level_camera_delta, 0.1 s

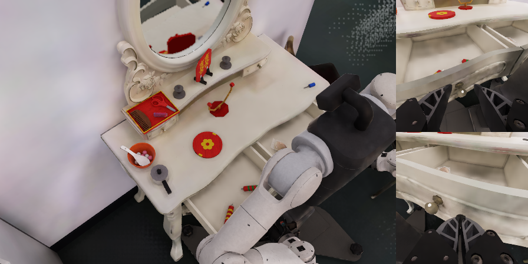R 596 1296 676, -73 53 44, 51 -1 86, 0. L 248 1238 382, -26 61 75, 94 0 33, 39. Camera 1357, 0 85 52, 100 0 0

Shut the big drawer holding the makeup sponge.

R497501503500500500500 L500500500500500500501
